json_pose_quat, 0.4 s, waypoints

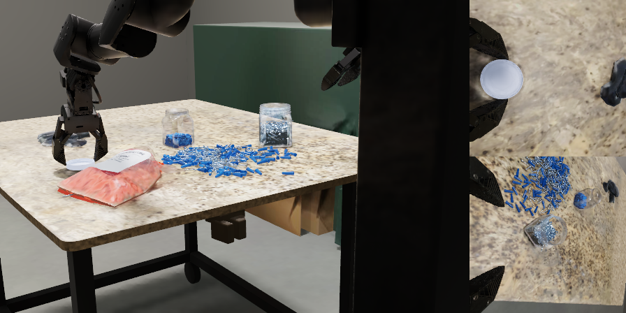R 263 -245 152, 60 23 -76, 35 -94 0, 95. L 514 347 5, 40 -7 -92, -18 -98 0, 68. Camera -880 826 382, 80 -54 -25, -56 -83 -2
{"right": {"position": [0.263, -0.245, 0.152], "rotation": [0.062, -0.923, -0.169, -0.339], "gripper": 0.095}, "left": {"position": [0.514, 0.347, 0.005], "rotation": [0.020, 0.975, -0.088, 0.205], "gripper": 0.068}}

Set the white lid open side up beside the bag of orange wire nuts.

{"left": {"position": [0.497, 0.342, 0.094], "rotation": [0.019, 0.974, -0.088, 0.206], "gripper": 0.057}}
